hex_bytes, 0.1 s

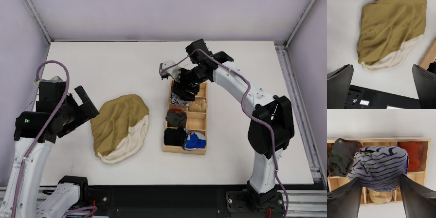R 70 809 536, -55 82 15, 10 -11 99, 51. L -259 727 389, -2 77 64, 85 -32 42, 86. Camera 947, 0 87 50, 100 0 0

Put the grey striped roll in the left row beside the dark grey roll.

7F380281C81A7EE80FE17800800800800800800000
